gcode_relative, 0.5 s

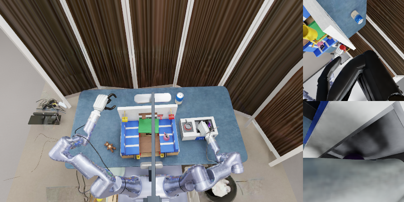R 440 -452 90, 45 -53 -71, 70 71 -9, 48, tips -20 88 129, -33 127 146, -31 77 88, -46 80 76, -61 81 63. L 504 232 377, 20 -87 -45, 78 -13 61, 51, tips 21 88 122, 42 131 141, 32 81 73, 48 82 65, 64 82 55. Camera -92 9 1389, 51 -2 -86, -3 -100 0

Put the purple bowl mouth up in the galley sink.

T1 G91 G1 X-0.2 Y-0.6 Z-0.4 A-0.1 B0.3 C0.0 S63.6
T1 M100 (thumb) -0.4 -1.3 1.4
T1 M100 (index) 0.0 4.8 0.5
T2 G91 G1 X0.0 Y0.0 Z0.0 A0.0 B0.0 C0.0 S54.6
